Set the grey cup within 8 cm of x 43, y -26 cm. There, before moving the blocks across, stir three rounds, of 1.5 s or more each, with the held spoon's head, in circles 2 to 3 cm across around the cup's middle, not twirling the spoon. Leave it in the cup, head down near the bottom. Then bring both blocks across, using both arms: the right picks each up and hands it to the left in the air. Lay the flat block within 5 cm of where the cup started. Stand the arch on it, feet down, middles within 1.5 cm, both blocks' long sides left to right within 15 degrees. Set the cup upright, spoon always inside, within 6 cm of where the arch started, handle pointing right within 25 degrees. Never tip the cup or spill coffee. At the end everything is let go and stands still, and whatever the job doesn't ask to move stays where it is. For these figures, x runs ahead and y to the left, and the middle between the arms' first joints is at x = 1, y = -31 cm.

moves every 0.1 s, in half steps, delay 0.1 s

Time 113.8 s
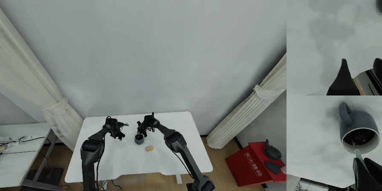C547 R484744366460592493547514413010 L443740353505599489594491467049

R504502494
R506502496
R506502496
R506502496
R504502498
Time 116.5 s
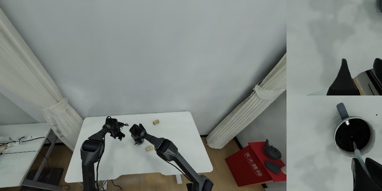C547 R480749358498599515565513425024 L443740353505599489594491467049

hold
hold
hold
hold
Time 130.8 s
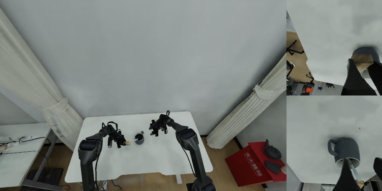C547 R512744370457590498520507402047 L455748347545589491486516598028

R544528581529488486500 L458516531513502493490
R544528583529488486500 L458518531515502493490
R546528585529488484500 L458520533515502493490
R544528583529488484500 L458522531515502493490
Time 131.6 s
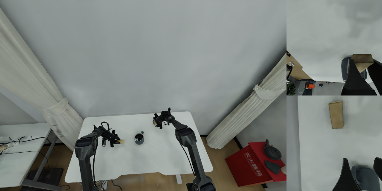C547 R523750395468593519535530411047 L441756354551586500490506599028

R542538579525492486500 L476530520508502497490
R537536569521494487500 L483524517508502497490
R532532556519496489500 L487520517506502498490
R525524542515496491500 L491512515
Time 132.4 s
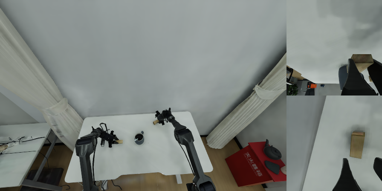C547 R530758410474591532542540419047 L436764356553585502493502600028

R517526517504498496500 L495510510504498498490
R515522517504498496500 L495508512
R515520519506498496500 L495508510
R513520515 L497506510
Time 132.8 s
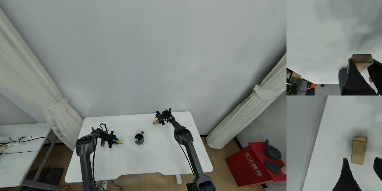C547 R531761412474591533542541419047 L436767356554584502493502600028

R513518511 L497502508
R511514509 L499500508
R512510507 L499498510
R512508507 L499498508
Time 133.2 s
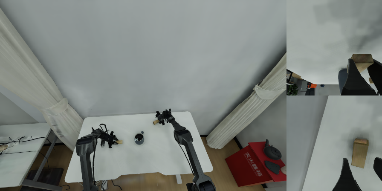C547 R531762413474591533543542420047 L435768357554584502493502600028

R512508507 L499498508
R510508507 L500498506
R506506504 L500498504
R502502504
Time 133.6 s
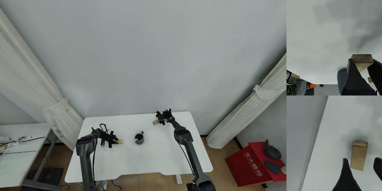C547 R532763413475591534544541420047 L435767357554584503492501600028

hold
hold
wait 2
R500510500 L500508504
R502522500 L502518506500502498490
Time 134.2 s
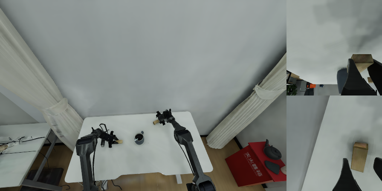C547 R533763414475591534544542420047 L435767358554584504492501600028

R502536502 L502530506
R500546504 L502538502
R498546506 L502532500
R498542506 L500526500
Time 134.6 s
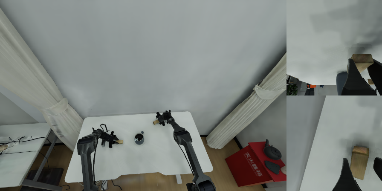C547 R533769414476591535544542421047 L435772359555584503493501600028

R498532504 L500516500
R498524500 L500508500
R498514498 L500506500
R500506496 L500506500
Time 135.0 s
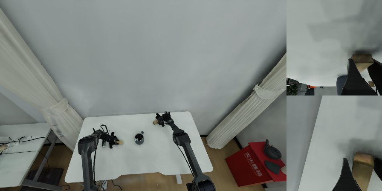C547 R532774416475590536544543421047 L435774359555584503493501600028

R500502494 L500506500
R501502492 L500506498
R501502492 L500504498500500500524
R501502492 L500504500500500500524
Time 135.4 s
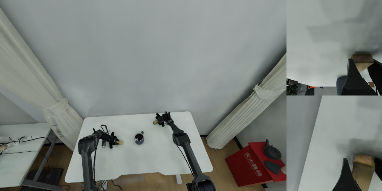C547 R532775416475590536544543421047 L435775359555584503493500600031

R500502494 L500502498498500500518
R500502494
R500502494
R500502496
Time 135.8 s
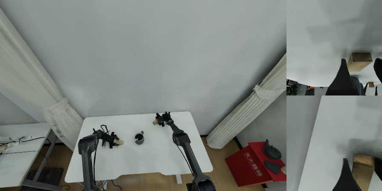C547 R532775416475590536544543421047 L435775359555584504493500600051

hold
R498500498498502500465 L492484497
R500500500498502500465 L486466497
R498476500500502500478 L480440495
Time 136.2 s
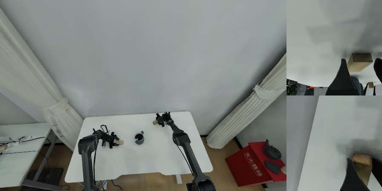C547 R532775415476591534543542420036 L435775359555584504492501600051

R498456500502500500478 L478418492
R489426481500500500478 L499404484498494498500
R476396468500500500490 L520400475496488496500
R467398458498500500490 L538414471494484496500
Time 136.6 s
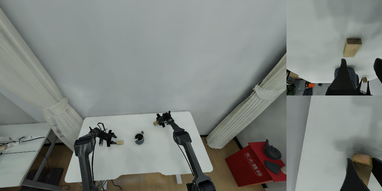C547 R534771411477593529543537417035 L432763359554584505490500599051

R458414449498500500490 L550426471494482494500
R456434441494500498490 L560436474494480494500
R467458460 L543456483496484496500
R469462458498500498490 L545460487496484496500
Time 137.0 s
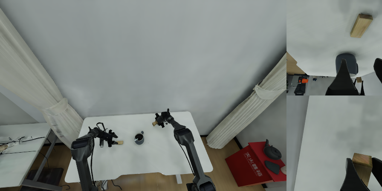C547 R529758401478594525543532416035 L438752354556583507480504598051

R468462448496500498490 L549460485496480496500
R463458435494500498490 L560454480494478496500
R467462458 L547464485496482496500
R463464455498498500490 L549466485496482496500
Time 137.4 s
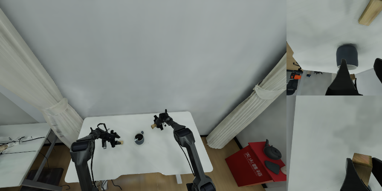C547 R525754391481596520543526414035 L446746351557582510471508595051

R464464445498498498490 L553464482494480496500
R463464433496500496490 L564460478492478493500
R467470452 L549468483494484496500
R465470451500498498490 L549470483496484494500
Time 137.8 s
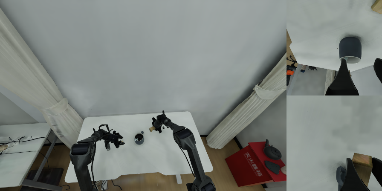C547 R521750382483597516544522413035 L454741349557581513462512592051

R464470441498498498490 L554468480496482494500
R461468431498498498490 L566464477494480494500
R466472449 L551472484494484494500
R466474447500496498490 L551472484494486494500
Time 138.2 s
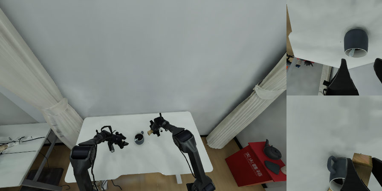C547 R516746371485598513545518413035 L462736346558580516455516588051

R464472443500494498490 L556472480494486494500
R461470433500494498490 L566468475495484492500
R466474449 L551474482496488494500
R466474447502494500490 L551476482496490494500
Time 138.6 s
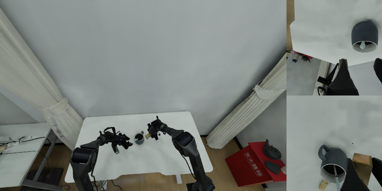C547 R511743362487598511548516414035 L471733343560578517450520584051

R466474445502492500490 L549476483496490494500
R468474444502492500490 L552476480496492494500
R467476450504492500490 L547478481498492494500
R474482466 L533484486498494496500
